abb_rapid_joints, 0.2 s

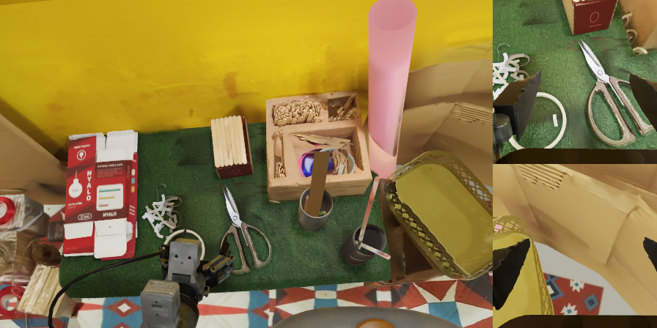R joints -101 45 55 126 46 -36 -6, 405 -337 136, 76 21 -62, 25 -97 -2, 92. L joints 119 -69 -59 -139 -32 35 8, 288 317 119, 74 -8 -67, -10 -99 1, 75. Camera 149 182 873, 34 8 -94, 3 -100 -7
T_ROB_R: MoveAbsJ [-101.4,44.8,54.9,125.8,46.3,-36.3,-6.1], vmax, fine, tool0;
T_ROB_R: g_MoveTo 92.2;
T_ROB_L: MoveAbsJ [119.4,-68.7,-59.1,-139.4,-31.5,34.9,7.7], vmax, fine, tool0;
T_ROB_L: g_MoveTo 75.2;

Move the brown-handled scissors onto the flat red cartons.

T_ROB_L: MoveAbsJ [115.3,-70.9,-46.8,-142.2,-33.6,41.3,-9.9], vmax, fine, tool0;
T_ROB_L: g_MoveTo 53.9;
